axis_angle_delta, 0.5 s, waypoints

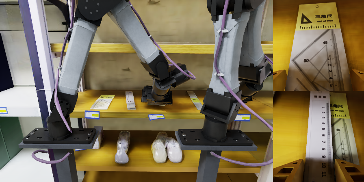R 245 -391 24, 77 -2 -64, 5 -100 9, 34. L 248 -80 23, 76 4 -65, -2 -100 -9, 74. Camera -414 -8 282, 95 2 -31, 2 -100 0

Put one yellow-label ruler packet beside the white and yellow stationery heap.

right position: 0.4 0.0 0.4; rotation: 0.02 -0.95 0.31 1.5; gripper: 3.0
left position: 0.8 -0.7 0.0; rotation: -0.66 -0.68 0.32 3.0; gripper: 6.9
